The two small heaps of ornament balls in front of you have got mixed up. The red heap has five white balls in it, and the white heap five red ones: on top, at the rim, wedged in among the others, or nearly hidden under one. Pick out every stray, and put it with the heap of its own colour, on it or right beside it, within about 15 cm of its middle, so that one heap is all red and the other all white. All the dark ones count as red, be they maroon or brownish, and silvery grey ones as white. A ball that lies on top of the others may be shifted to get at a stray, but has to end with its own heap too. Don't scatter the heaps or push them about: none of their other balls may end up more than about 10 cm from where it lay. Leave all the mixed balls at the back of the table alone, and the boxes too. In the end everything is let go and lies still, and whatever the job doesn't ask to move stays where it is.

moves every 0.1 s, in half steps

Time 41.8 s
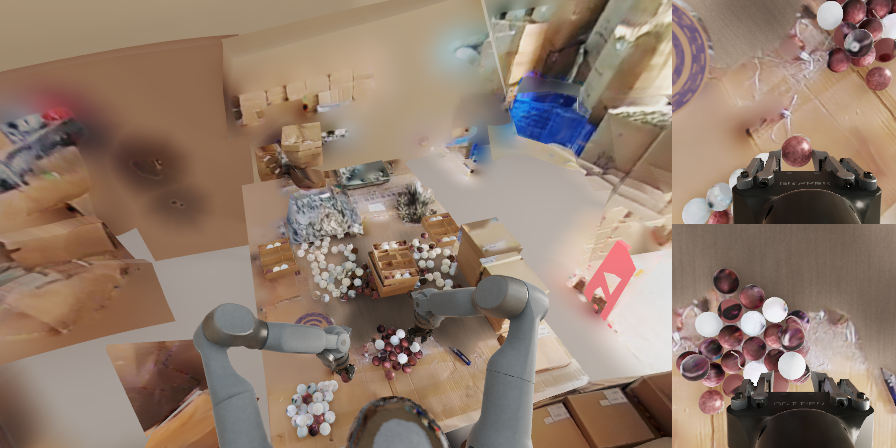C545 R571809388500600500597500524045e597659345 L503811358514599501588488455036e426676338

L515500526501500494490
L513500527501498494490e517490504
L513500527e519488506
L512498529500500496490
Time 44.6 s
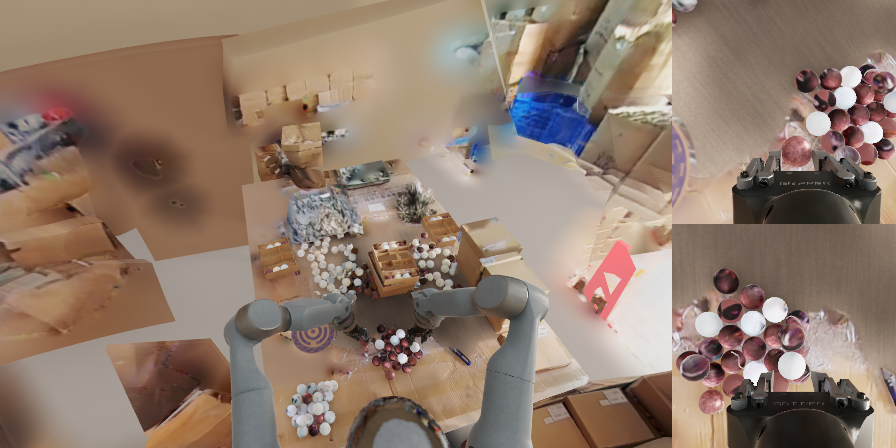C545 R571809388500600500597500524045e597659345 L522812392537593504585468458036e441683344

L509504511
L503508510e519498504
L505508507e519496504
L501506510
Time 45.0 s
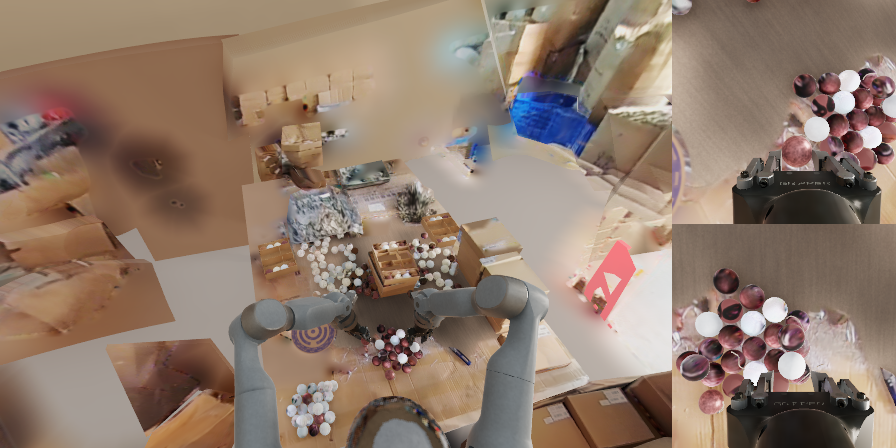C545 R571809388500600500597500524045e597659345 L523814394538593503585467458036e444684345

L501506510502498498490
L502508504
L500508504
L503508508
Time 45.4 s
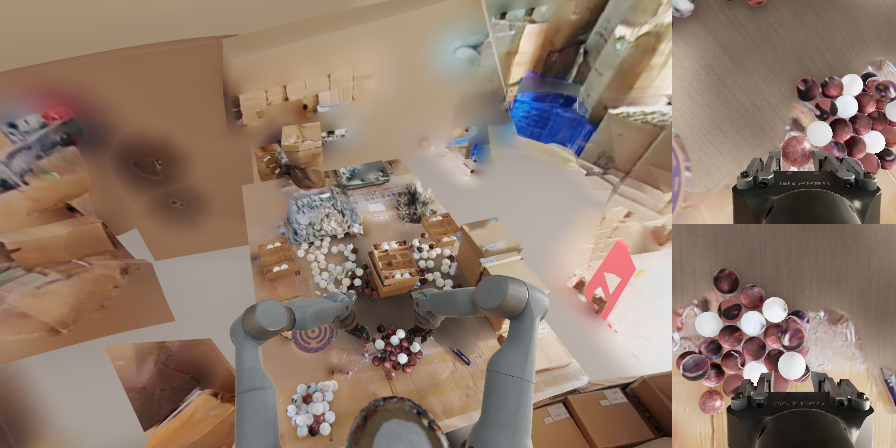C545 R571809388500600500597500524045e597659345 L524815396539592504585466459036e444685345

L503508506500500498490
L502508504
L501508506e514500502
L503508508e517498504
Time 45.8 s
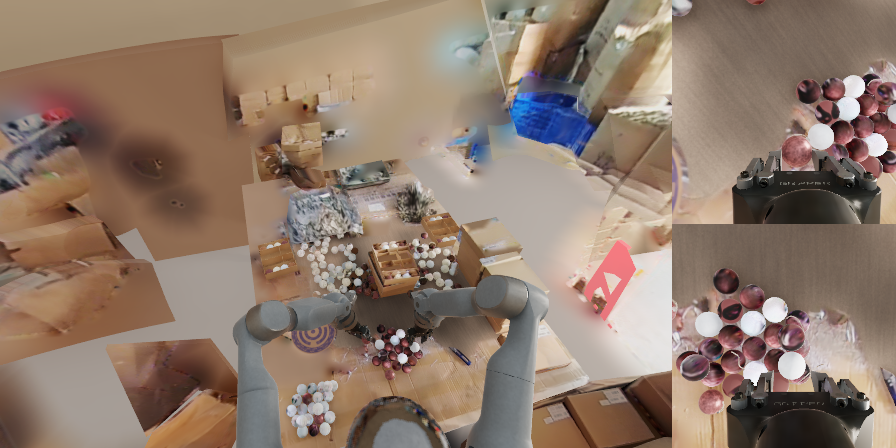C545 R571809388500600500597500524045e597659345 L524817396539592504584466459036e446686346

L503506508500500498490
L501504506
L496504502
hold
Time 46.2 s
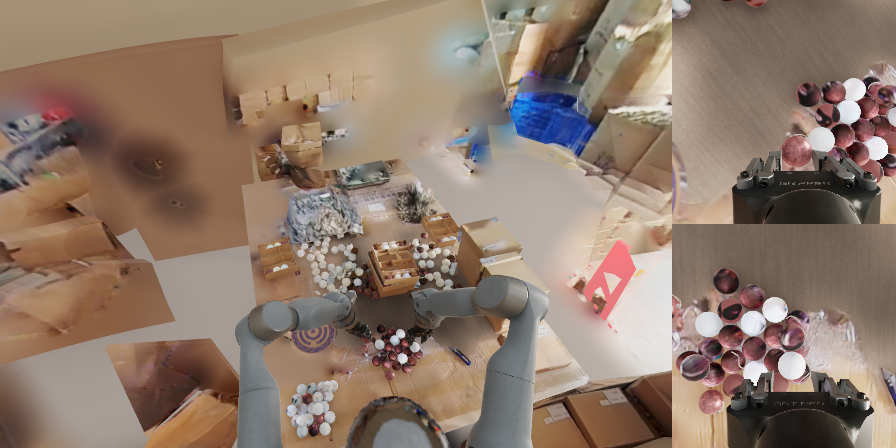C545 R571809388500600500597500524045e597659345 L525817398540591504584465459036e447687346

hold
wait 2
R500506502 L500506498
R500512502 L500510498
R499514504 L500514498
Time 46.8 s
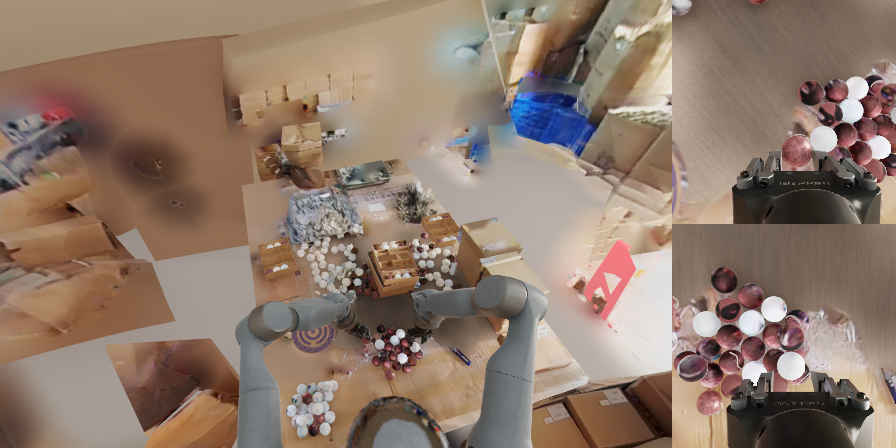C545 R571810388500600500597500523045e597660346 L524819397540591504584465459036e447688346

R499512504 L502510500
R497510504 L502510502
R496510502 L502508502
R496510502 L500510500
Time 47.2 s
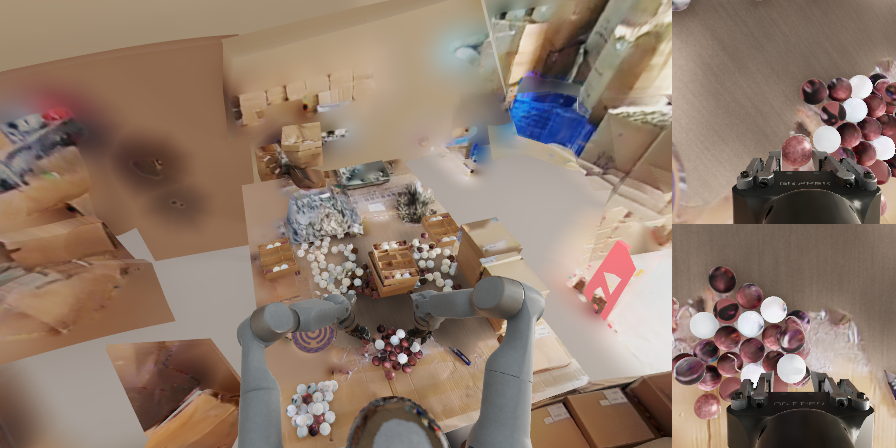C545 R571813389500600500597500523045e597662347 L524821397540591504584465459036e448690346

R498510502 L500508500
R498510502e508512501 L502508502e512500502
R498506502e510508501 L502506502e512496502
R498506502 L500504502
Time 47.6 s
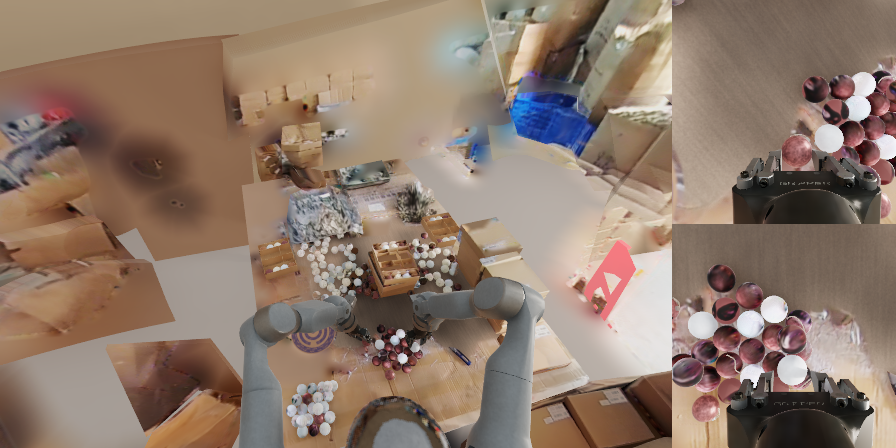C545 R571814389500600500597500524045e597663347 L524822397540591503584465459036e449690346

R500508502 L500504504
R500510502 L502506504
R500510502 L502510500
R498510502 L500510500
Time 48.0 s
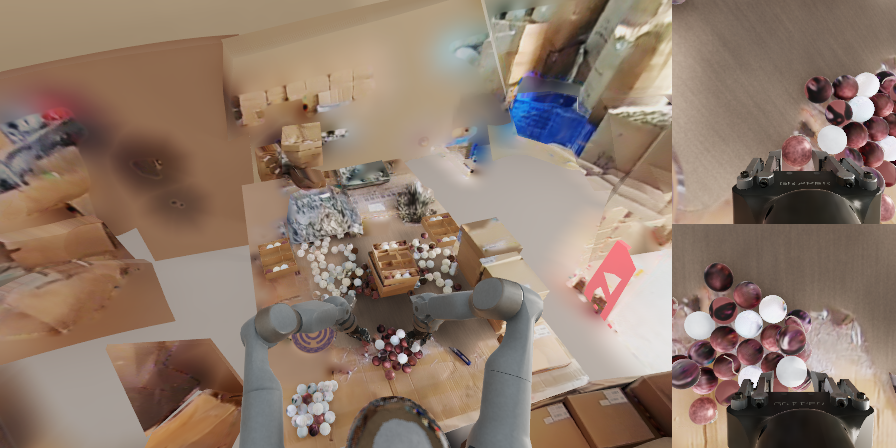C545 R571816389500600500597500523045e597665348 L524824397540591504584465459036e450691346

R498506502 L502506500
R496502502
R497500504
R496500502
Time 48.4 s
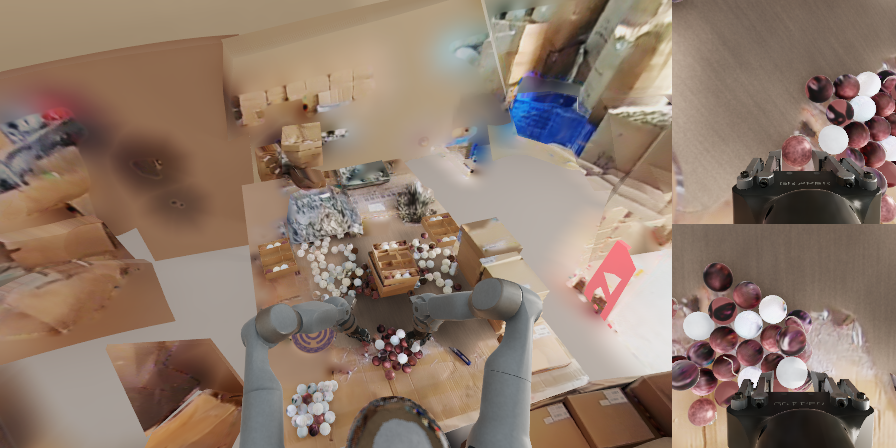C545 R571817389500600500597500524045e597665348 L525824397540591504584465459036e450691346

hold
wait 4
R500500500500502500480 L500500500500500500514
R500500500500502500480 L500500500500500500510
R502500502500500500485 L500500500500500500507
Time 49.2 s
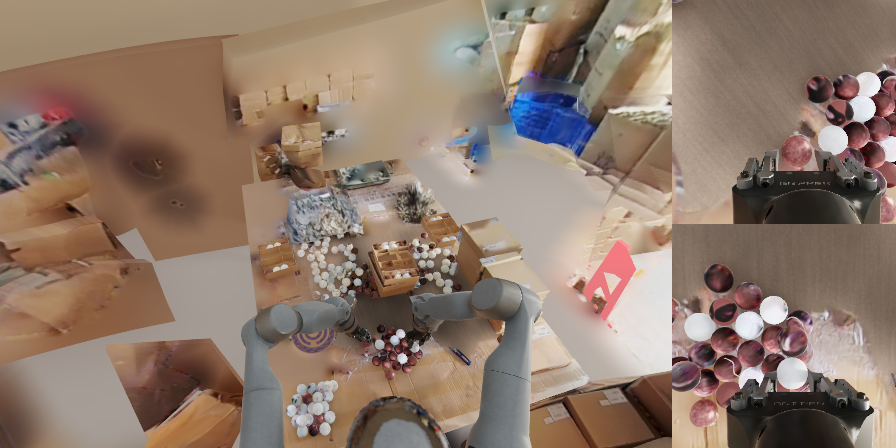C545 R571817389500600500597500523036e597665348 L525824397540591504584465459045e450691346

R502500502500500500489
R500488500500500500489 L496490500
R500476498500500500489 L490482499
R500466500 L488476498
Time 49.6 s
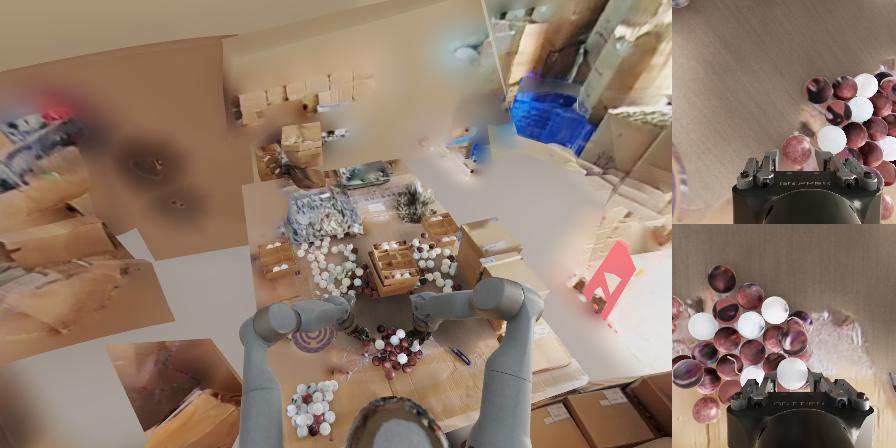C545 R570814389500600500597500524036e597663347 L524822397540591504584465459045e449690346

R502476500 L491484495
R498480500 L491486493
R496476497500502502490 L489484491
R492470497 L485478494498498502500
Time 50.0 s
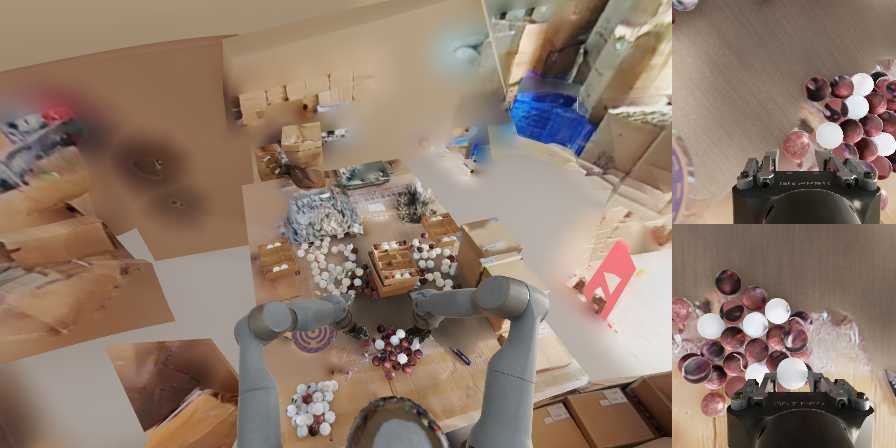C545 R570809389500600500597500523036e598660345 L522819396540591504584465459045e446686346

R492470497500500504490 L487480492
R492474497 L489482491500500502500
R488478498 L486484488499498504500
R479482495499500504490 L486484486
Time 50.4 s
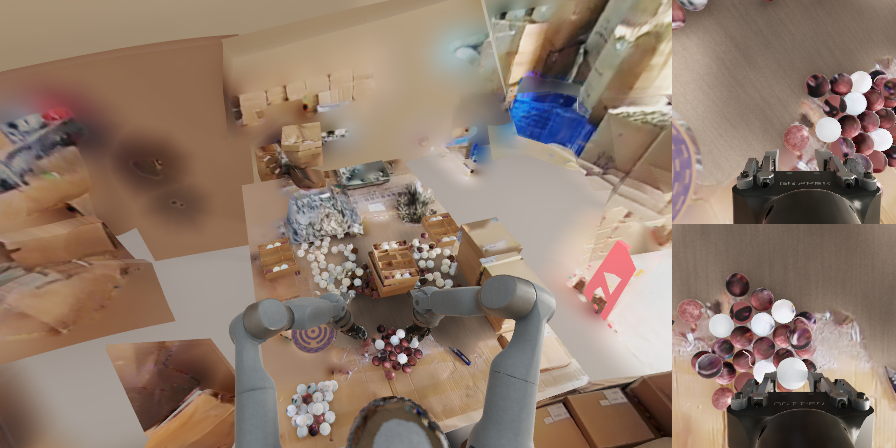C545 R567805388498600500597502523036e599656344 L519815395538592504585466460045e444682345

R473482493 L484484484499498504500
R475482493500500504490 L482486484499496504500
R479484495 L488486485e477490493
R479492493500500504490 L486490484499498504500e475494493
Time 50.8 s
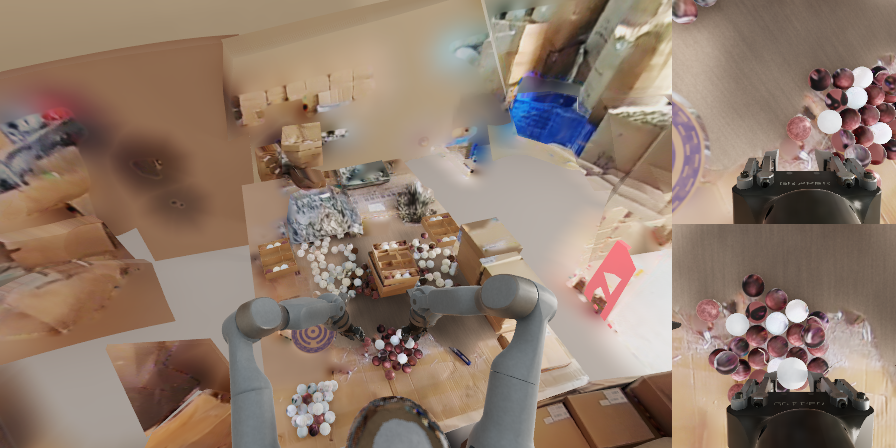C545 R563802387495600500597505523036e598655343 L516813393536593504587468462045e441679344

R473496493 L487490479499496504500
R470498490499498504490 L491488477
R469498492500498504490 L485488480498498502500
R475500491500500504490 L486492482
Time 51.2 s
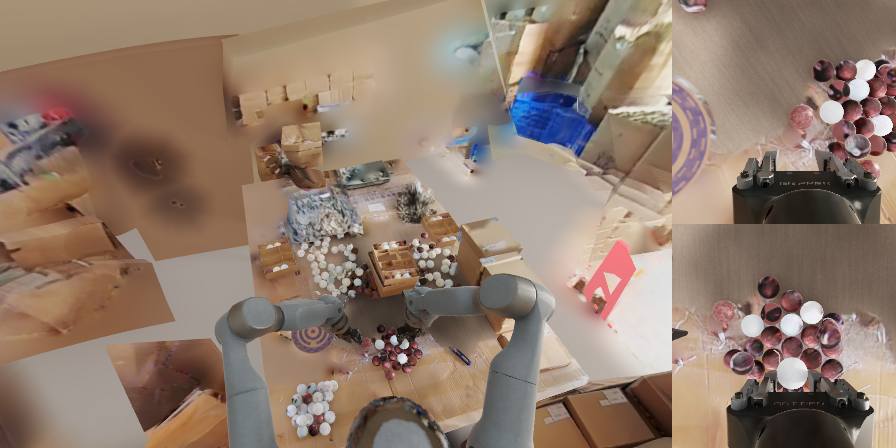C545 R557802385492600500597507524036e597654343 L513811389534594504588470464045e438677342

R474502489499500504490 L487494479499498504500
R474504489 L485496478499496506500
R470504490499498504490 L487496477e475500491
R470504490e512514502 L485498476498498502500e469504492
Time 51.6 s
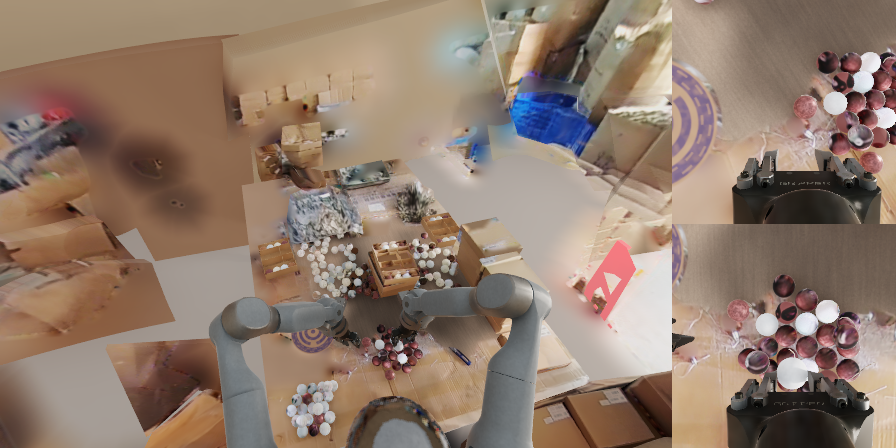C545 R552802384490600500597510524036e596655344 L510810386531595505590473466045e435675341

R475504491500500504490e518516502 L489498477498498502500
R472504489 L493496477498498502500
R474504489499500504490 L489496477499496504500
R470504490 L485498476
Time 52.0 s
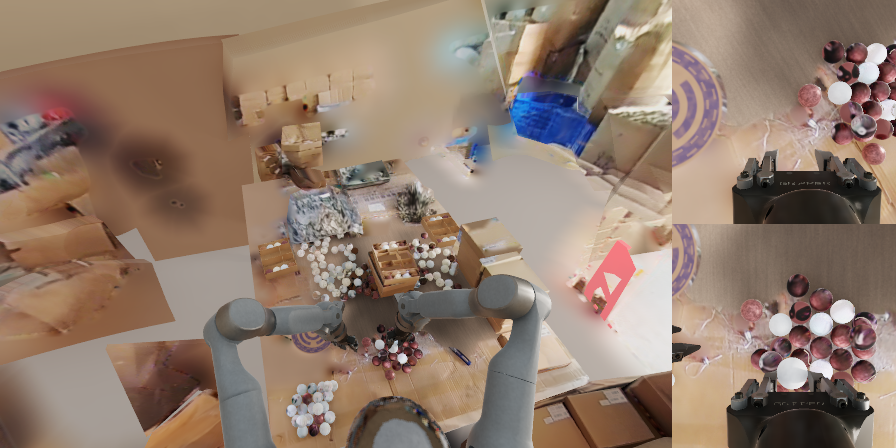C545 R546803382487599500596512524036e598657345 L508810381529596504591474469045e432674340

R470504490499498504490 L487498473499498504500e479500493
R475502491e516518502 L485498480e479504493
R477504491500500504490e520522501 L493498477498498502500
R470504488499500506490 L489498475
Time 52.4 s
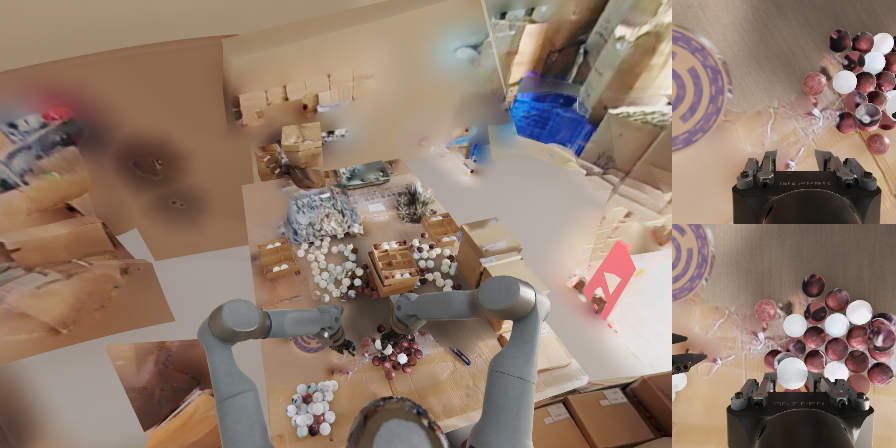C545 R541804381485599500596515525036e599660345 L505809377526596504593476471045e429674339

R472504487 L487498475498498502500
R470504490499500504490 L483498476499496504500
R475504491e514520502 L487498479
R476504489500500504490e518524502 L489498479499498504500e481504492
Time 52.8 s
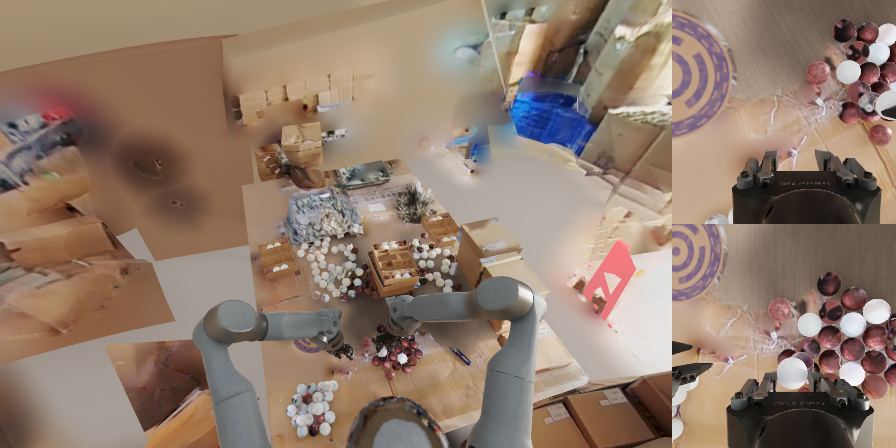C545 R536804379483598499595517525036e599663346 L502809373523597504594479473045e427672338

R472502489 L485498478e479506493
R472502489499500504490 L491498473498498502500
R470504490e507522505 L487498473499496504500
R475504491499500504490e513526504 L489498477
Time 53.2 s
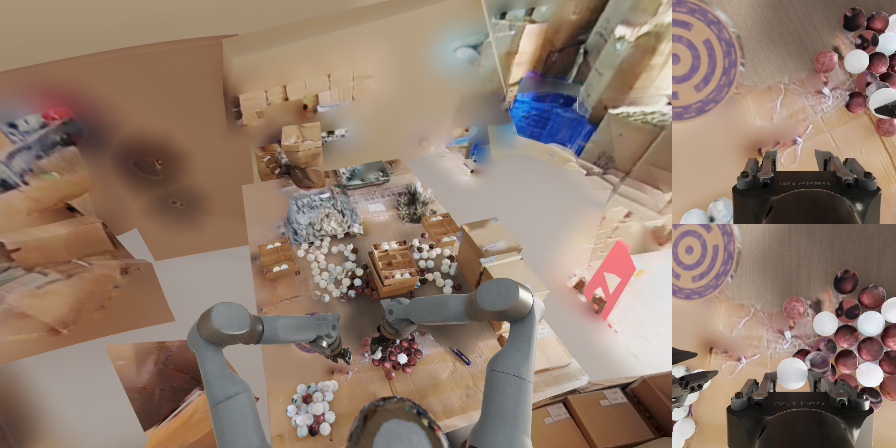C545 R530805377480598499595519525036e599666347 L500809369521598504595481475045e424672336

R473504493 L487498479498498502500e481506492
R473504493500500504490 L485498478499498504500e477510491
R471502492e506524503 L489498475499498504500
R472502489499498504490e513528504 L491498473
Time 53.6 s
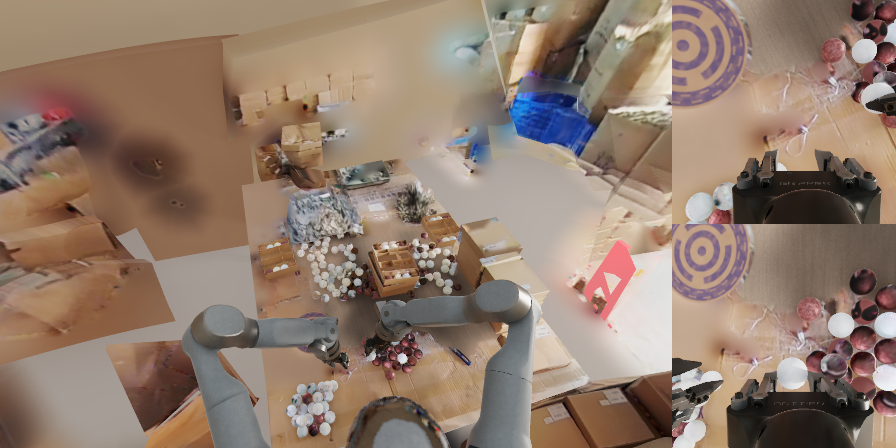C545 R524806376478598499594521526036e600670348 L497809365518598504596483477045e421673335

R474504489499500506490 L489496479498498502500
R477504493 L485498480499496504500
R473502491499500504490 L487498477e476514489
R468502490e508532503 L487498473499498504500e470518488
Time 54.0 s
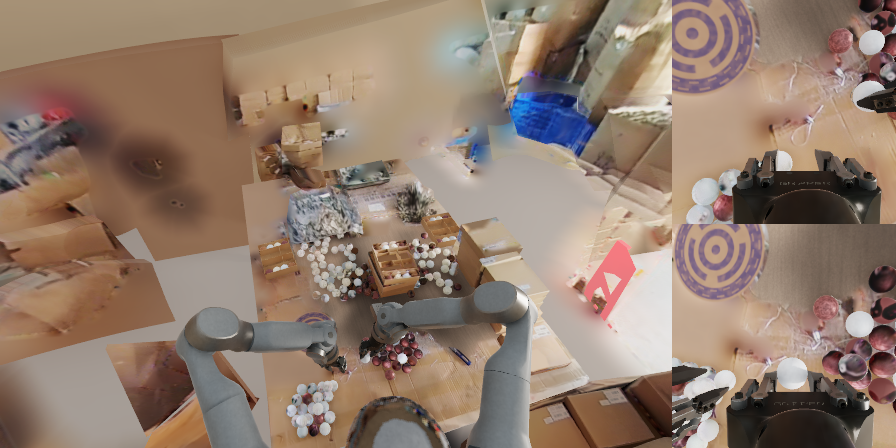C545 R519806374475597499594524526036e600673349 L494809361516599504597486479045e418673333

R471504492500500504490e514538502 L489498473
R475504491 L495496478498498502500
R477504491499500504490 L487498479
R473504491 L487498477499498504500e478512489
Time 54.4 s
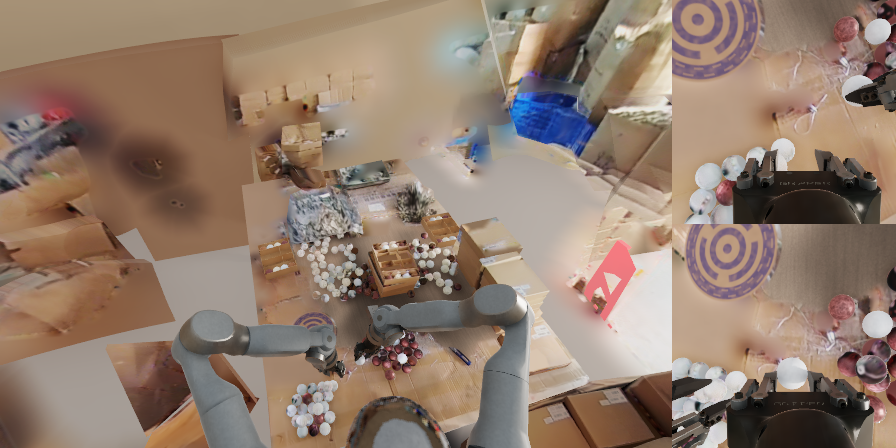C545 R514807373473596498593527526036e601678350 L492808357513599503597487481045e415675332

R471504492499498504490e506532503 L485498476499496504500e474518487
R471502492500498504490e512538500 L491498475498496502500
R477504493 L491498477
R475502493499500504490 L489498479498498502500
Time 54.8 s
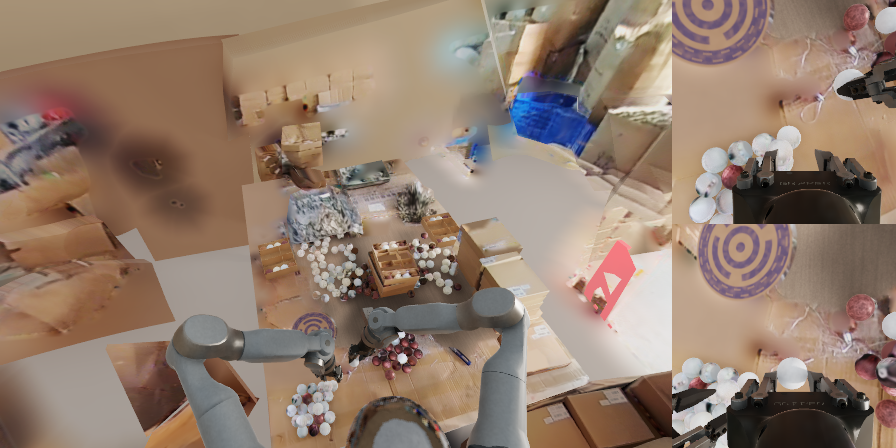C545 R508808371471596498592529526036e601683351 L489808353511599503598489484045e412677330

R473502491499500504490 L485496480499498504500e478516489
R471504492500500504490e502528502 L487496477500498504500e474522485
R471504492500500504490e502532502 L491498473498498502500
R475504491 L491498475
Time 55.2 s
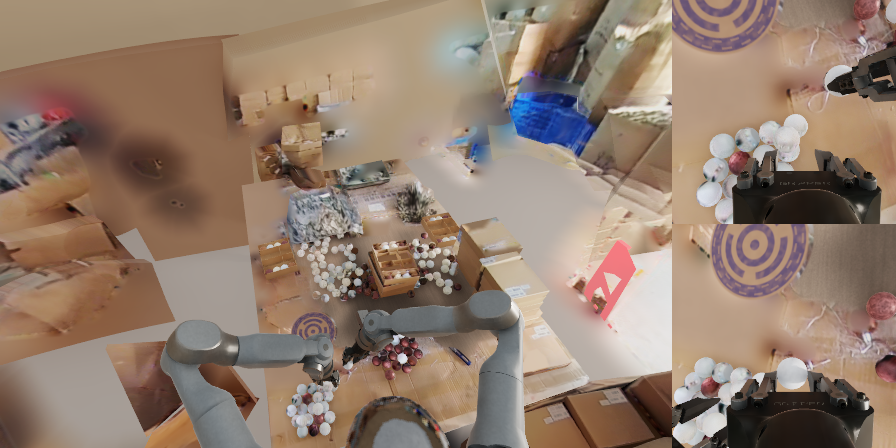C545 R503809369468595498591531526036e600687351 L487808349509600502599492486045e408679328

R477502495499500504490 L489498479499498504500
R473502493 L485498480e480520488
R473504493500500504490 L489498477500498504500e476526485
R471504492e494520503 L489498473498496502500
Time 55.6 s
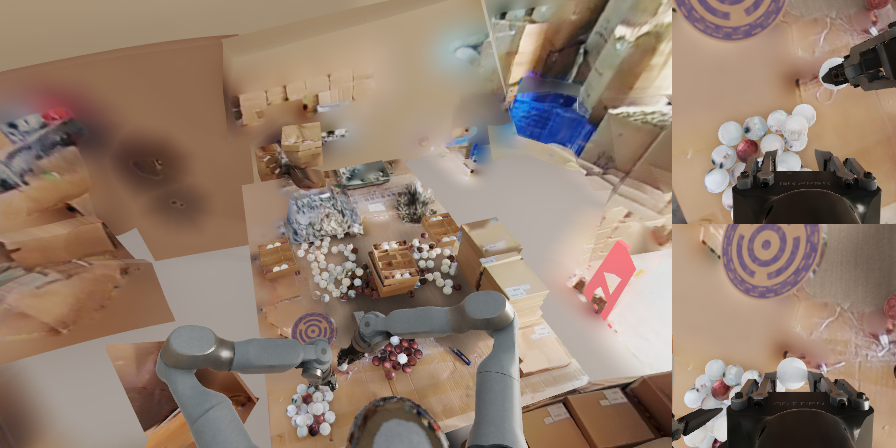C545 R497809368466594498590534526036e598690352 L484808345506600502599495488045e405682326

R477504491499500504490e496522502 L493496477
R475504491 L490498481498498502500
R477506497500500504490 L488500481499498504500
R477504493 L490500481500498504500e485518490
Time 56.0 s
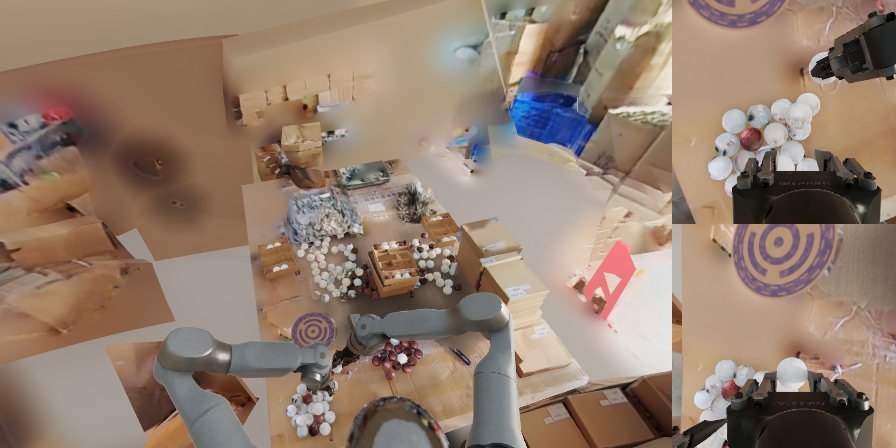C545 R493810367463593497589536526036e596693353 L482808341503600501599497490045e404682324

R481506494 L490498483500498504500e482522486
R481504494500498502490 L494498481
R483504496 L494498487498498500500
R488504498500500502490 L492500487
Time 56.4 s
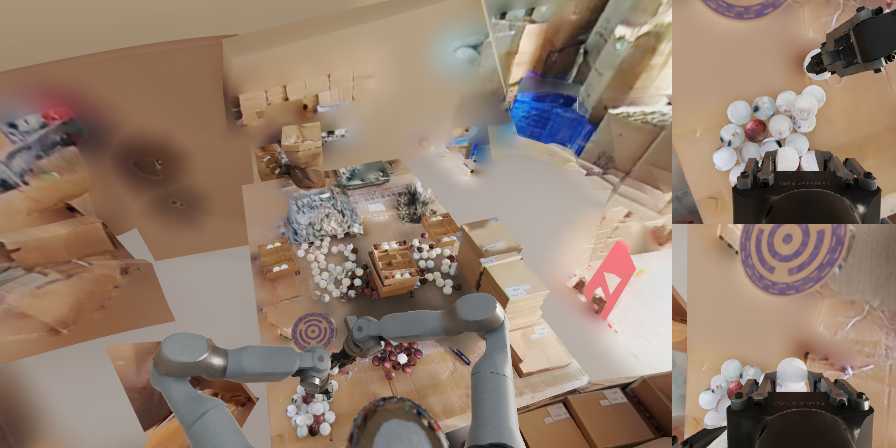C545 R489811366462593497589537527036e594694353 L480808339502600501600498491045e401685323

R488504498e500516500 L493502489
R490506497498500502490e502518500 L493504489500500502500
R492508497 L495504489
R494508501 L495502489
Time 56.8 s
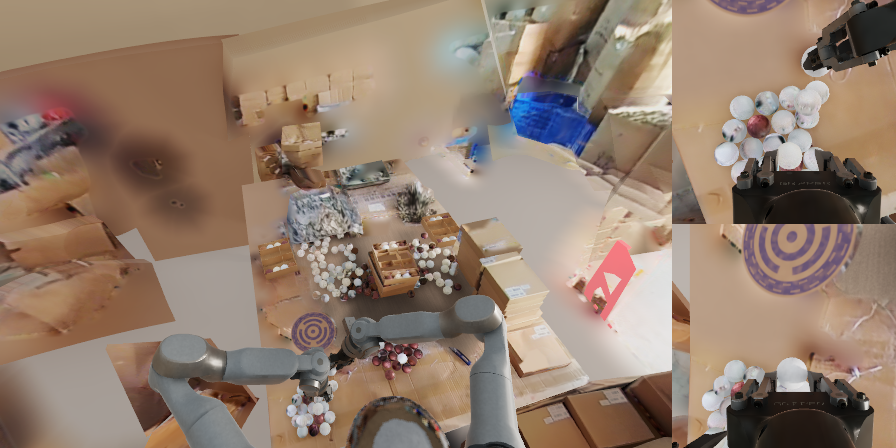C545 R487812365461592497588538527036e593697353 L479808337502600501600498491045e401685322

R492506499 L495502491498498502500
R492506499 L495502493
R492506499500500502490 L497504492e493512495
R492506499 L495504491e493512493
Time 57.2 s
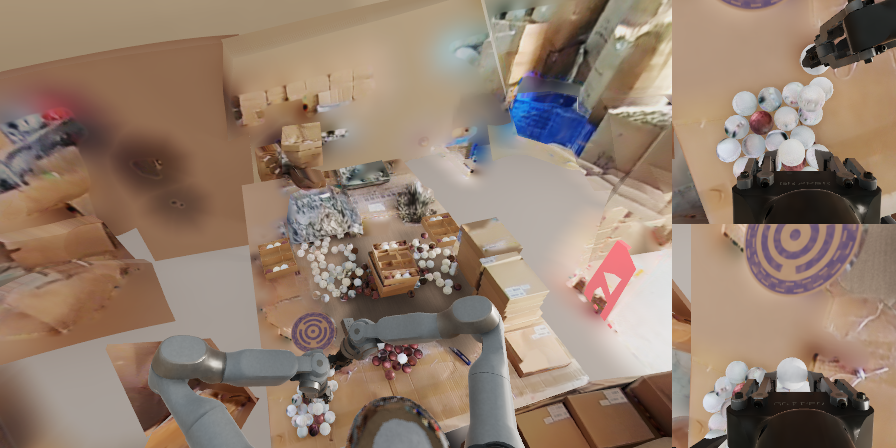C545 R486813365461592497588539527036e592698354 L478809335501600500600499493045e400686322

R494506499 L497502490
R492506499 L495502493
R492506499500500502490 L495502493500500502500
R492506497 L497502490
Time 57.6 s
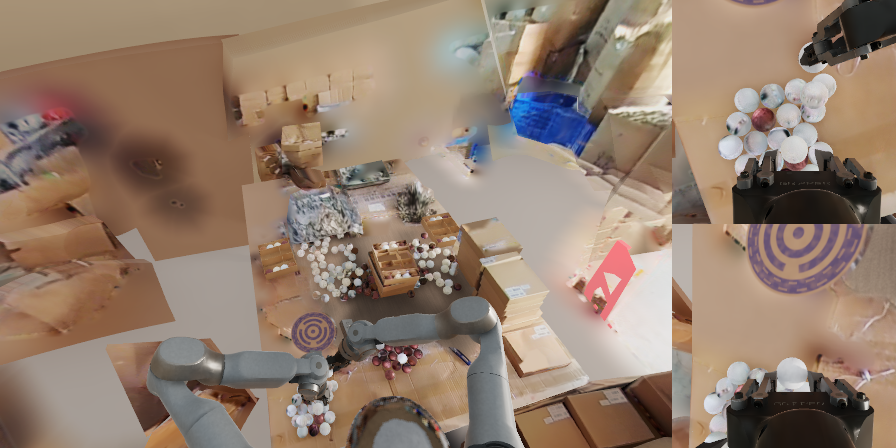C545 R484815364460592497588539527036e591699354 L477810334500600501600500493045e399687321

R494506499 L497502490
R496504499 L497502492
L498500496
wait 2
R498508502 L500506498
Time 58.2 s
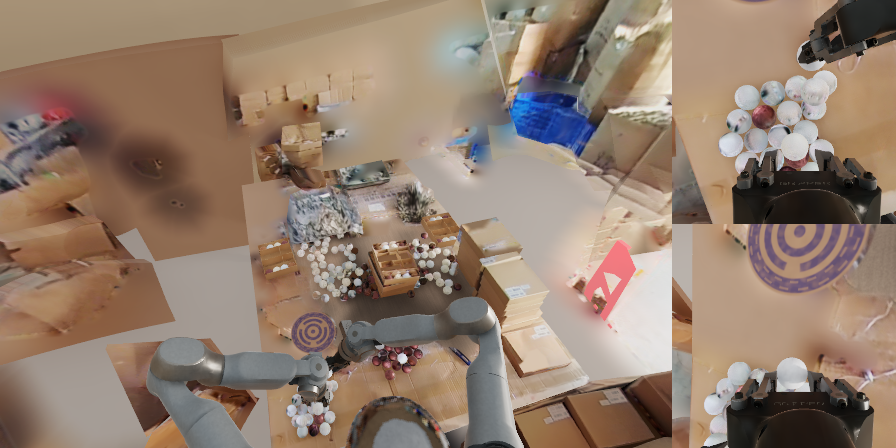C545 R483815364460591497588540527036e590700354 L477810334500600500600500493045e399687321

R498514502 L500512498
R500516500 L500514498
R502514500 L498510500
R502514500 L500510500
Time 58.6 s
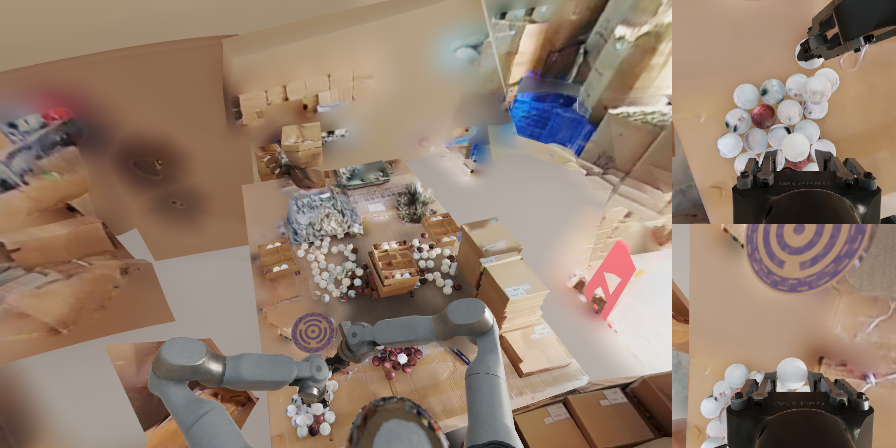C545 R483818364459591497588540527036e590702354 L477812333500600500600500492045e400688321

R502514500 L500510500
R502514500 L500508500
R502512500 L500508502
R502512500 L500508502
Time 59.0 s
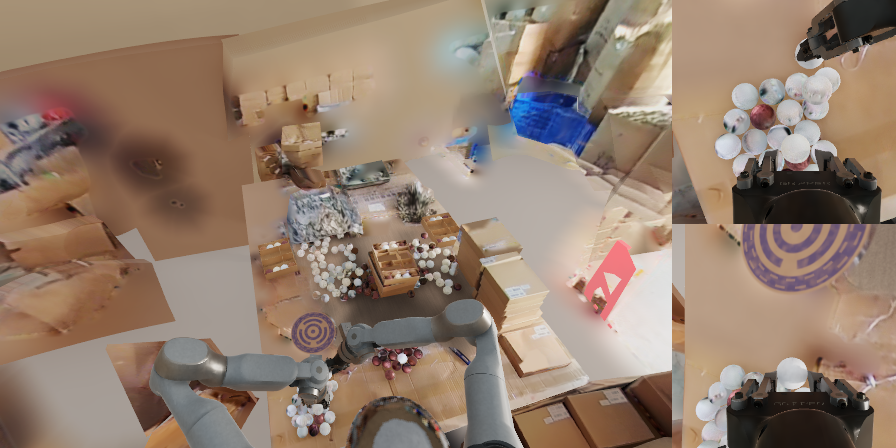C545 R483820364459591497588540527036e589703354 L477814333500600500600500492045e400689322

R502510500 L500508500e509494509
R502510500 L500508500e511492509
R502510500 L498506502
R502512500 L498508502
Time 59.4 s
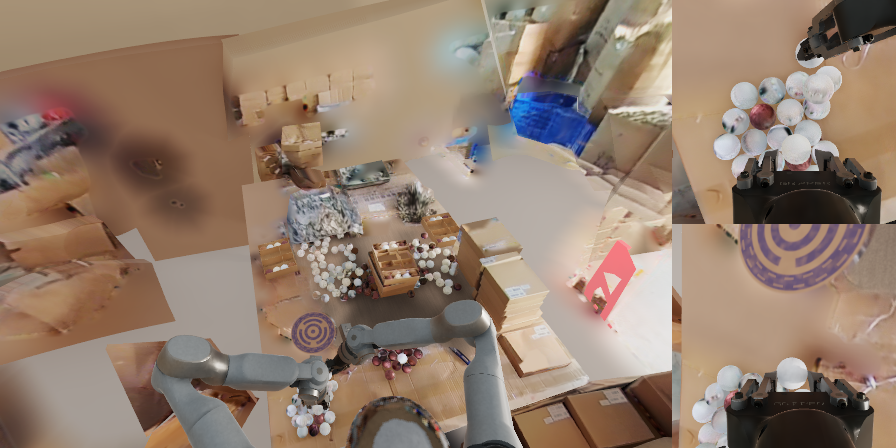C545 R483822364459591497588540527036e588704354 L477816333500600500600500492045e401689323

R502512500e492496503 L500508502
R502512500e492494503 L500508500
R502510502 L500508502
R502504504 L500506502
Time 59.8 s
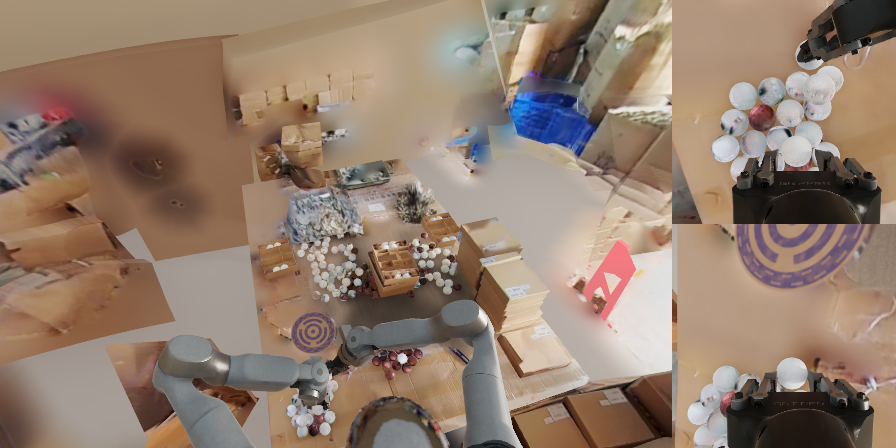C545 R483824364460591497588540527036e587704354 L477817333500600500600500492045e402689323

hold
Le507492505
Le507492505
hold
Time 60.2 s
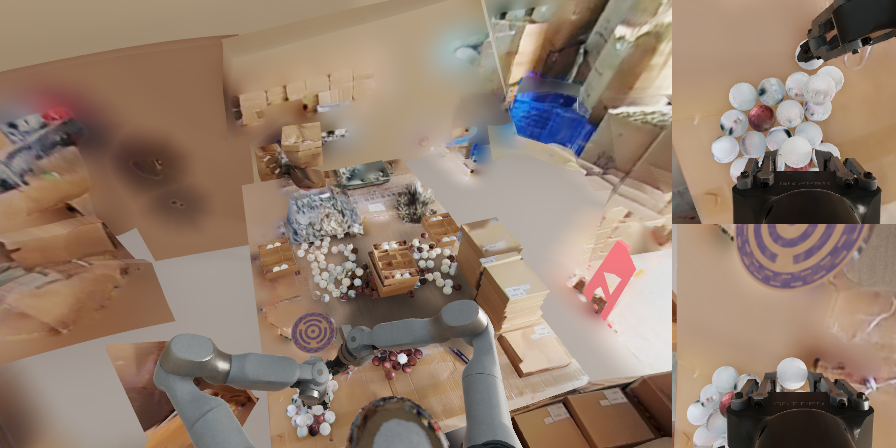C545 R483824364460591497588540527036e587704354 L477817333500600500600500492045e402689324

hold
hold
R500500502500500502514 L500500500500498500479
R500500502500500502505 L500500500500498500479
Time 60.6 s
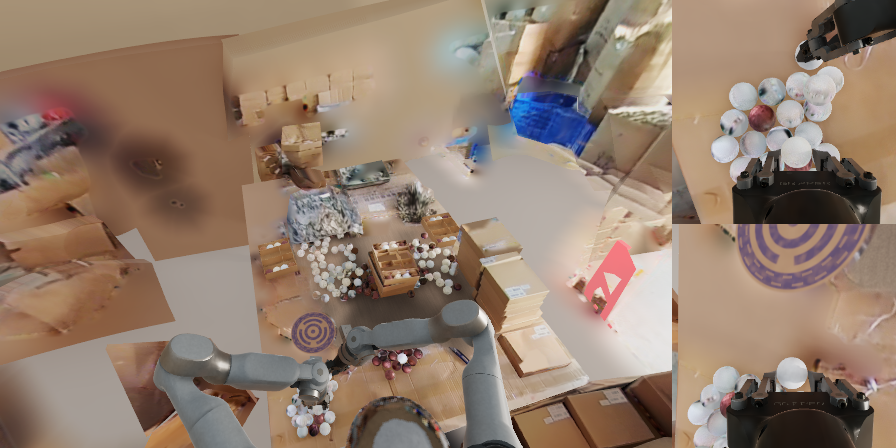C545 R483824364459591497587540527041e587704354 L477817333500600500600500493038e402689324

L500498500500500500486
L500498500500500500489
R506490501 L502496500500500500489
R512480502 L502492498500500500489
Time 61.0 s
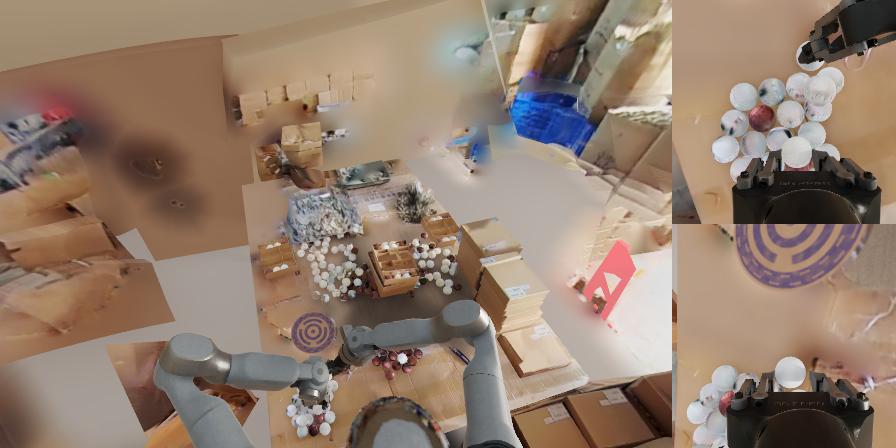C545 R484823364459591497588540527041e588703354 L477817333500600500600500493036e402688324

R515472504 L502488500
R506480503 L502492500
R509482507502500498500 L502492500
R515480508 L502492500
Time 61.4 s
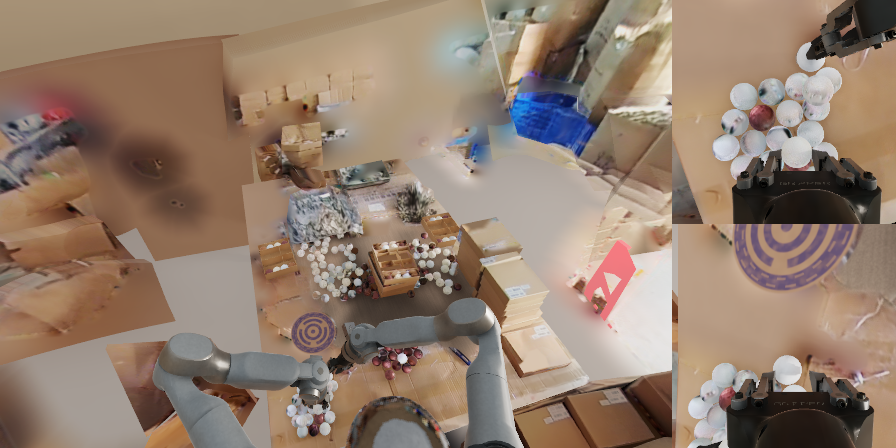C545 R487820365460592497588539527041e591700354 L477815333500600500600500493036e402687324

R520476512500500498500 L504490501
R522478511500500496500 L504492501
R516480512 L504492500
R516484512502500498500 L504492500
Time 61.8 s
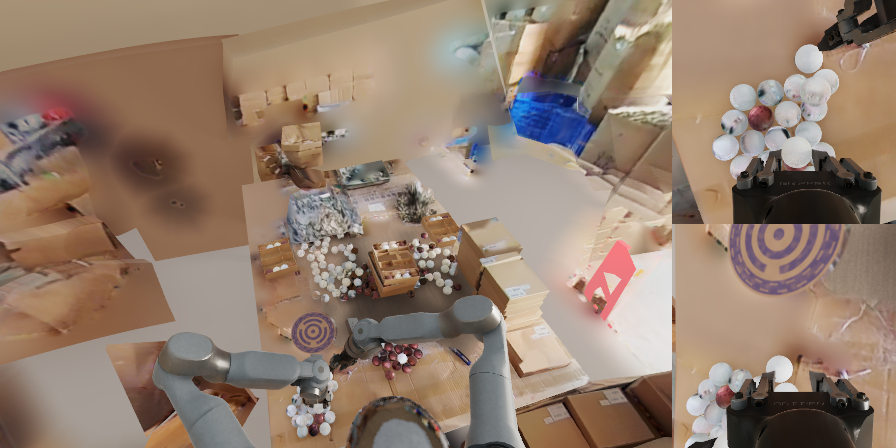C545 R491816367463593497589537527041e593697354 L478814334500600500600500493036e402687324

R522488513501500496500 L506492501
R524488515501500494500 L506494501
R524488515501500494500 L506494503
R520490514 L506494501
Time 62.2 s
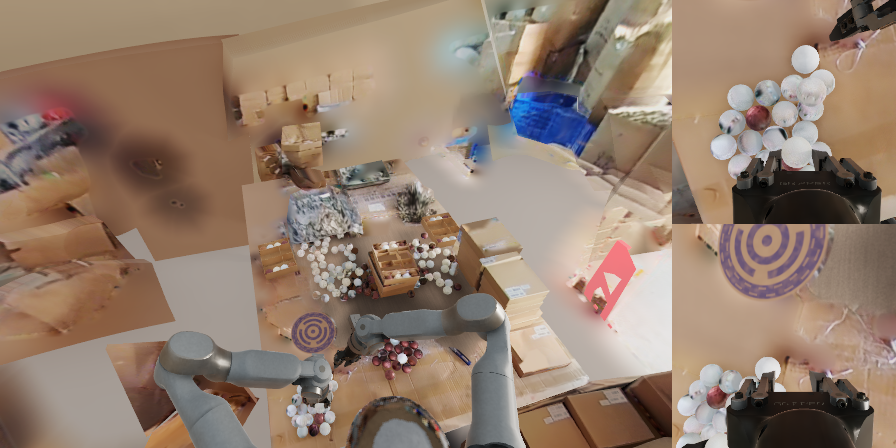C545 R496814369466594498590533527041e594694353 L479813334500600500600500493036e403686325

R520494514500500496500 L508494503
R524496515499500494500 L508494503
R525496521501500494500 L511494505
R525496521503502494500 L511494507
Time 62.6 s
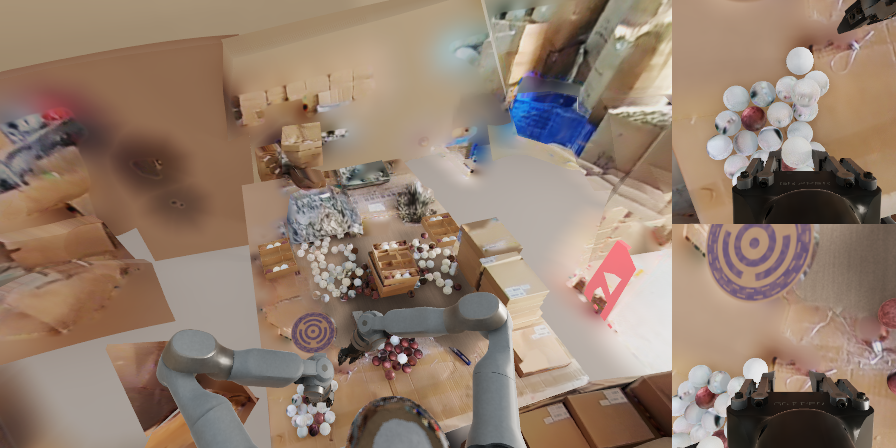C545 R500814372470595497592529527041e595692353 L481812334500600500600500493036e404686326

R520496518 L509494507e500512502
R520496516501500496500 L507496505e500512502
R524498517499500494500 L508500503
R525498523501500494500 L511498505500502500490
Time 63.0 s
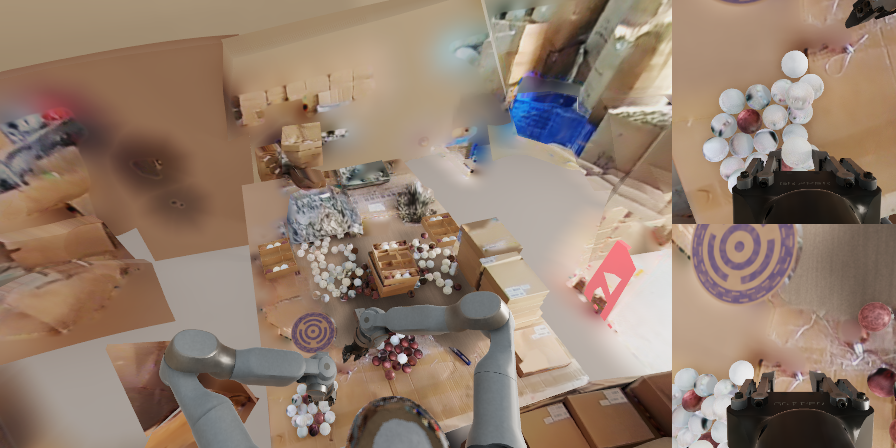C545 R505814374474597498593526527041e596691353 L483812335500600500600500493036e405687326

R525496523501500494500 L511498505
R522496517 L508498503
R521496520501502496500 L508500503
R525498519501502494500 L509500505
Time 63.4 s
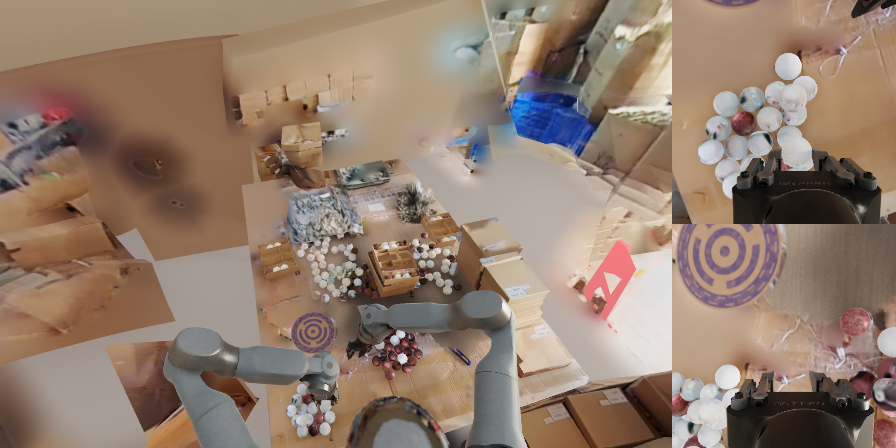C545 R510814378478597498594522526041e596690353 L485811335500600500600500492036e407688328

R525498519501500494500 L511500505500502502490
R525498521501500494500 L511500505
R521498520 L508500503e502512502
R520496518501500496500 L506500503e500514500
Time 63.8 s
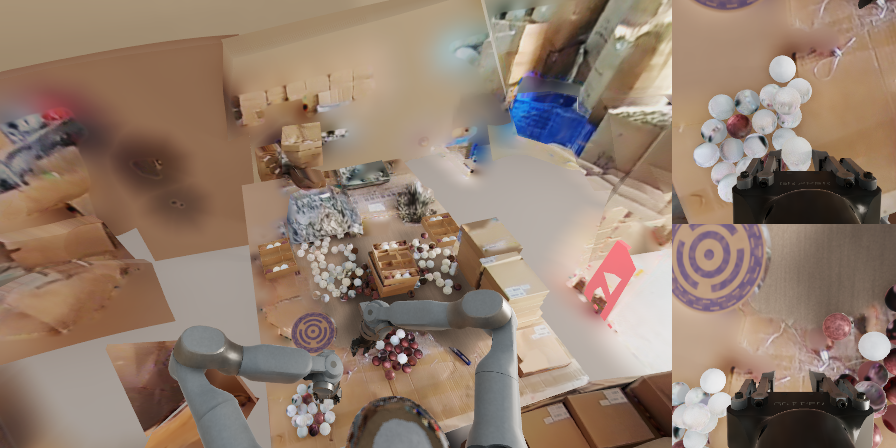C545 R514814380482598498595518527041e596688353 L487811336499600500600501491036e409689329

R525498519501500496500 L510502503
R525498521501500494500 L511502505
R527498523501502494500 L511502505
R518496518 L509500505500502500490
